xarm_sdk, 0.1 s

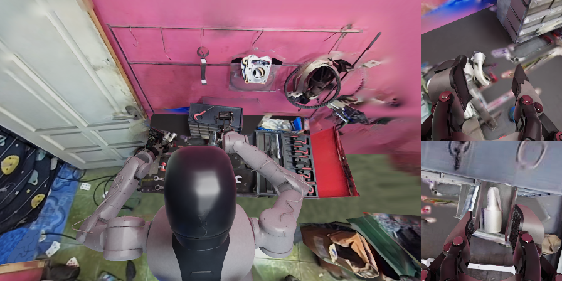R 495 -123 217, 61 9 -79, 5 -100 -7, 47. L 496 193 145, 76 -46 -47, -51 -86 0, 50. Camera -20 -27 1283, 41 -2 -91, -3 -100 0
right.set_servo_cartesian([494.6, -123.1, 217.3, -174.8, -37.6, -0.4])
right.set_gripper_position(328)
left.set_servo_cartesian([495.8, 192.9, 144.7, 179.4, -62.3, -30.4])
left.set_gripper_position(354)

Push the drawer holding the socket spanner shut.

right.set_servo_cartesian([488.9, -122.1, 222.8, -175.6, -41.1, 0.0])
right.set_gripper_position(330)
left.set_servo_cartesian([496.0, 193.0, 144.9, 179.6, -62.2, -30.5])
left.set_gripper_position(352)
